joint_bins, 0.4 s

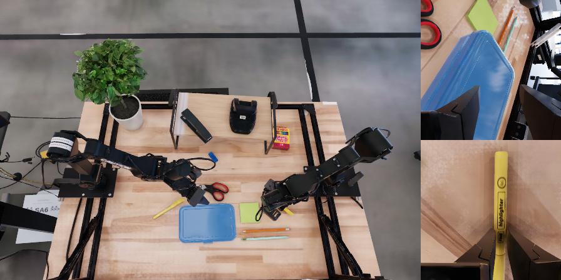R joints 25 86 35 -39 1 67, -82 -271 13, 1 0 -100, 73 -68 0, 8. L joints -4 95 49 10 19 -61, -100 25 125, -40 -72 -57, -49 -36 80, 32. Camera -291 14 1051, 42 -1 -91, -1 -100 1

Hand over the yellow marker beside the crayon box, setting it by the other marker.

129 125 129 124 129 128 0 139 138 120 165 144 84 103
